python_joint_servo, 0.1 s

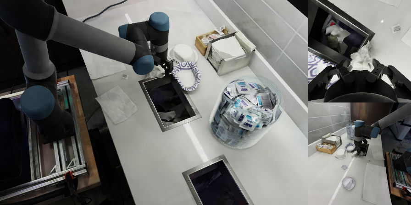R joints -185 -76 115 -129 -90 140, 518 88 33, 0 0 -100, -58 82 0, 85. Camera 264 -575 896, 17 49 -85, 94 -33 0
arm.servo_j([-3.229, -1.326, 2.004, -2.251, -1.572, 2.437])
arm.gripper.move(0.085)

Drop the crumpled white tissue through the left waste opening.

arm.servo_j([-3.231, -1.313, 2.008, -2.263, -1.573, 2.441])
arm.gripper.move(0.045)
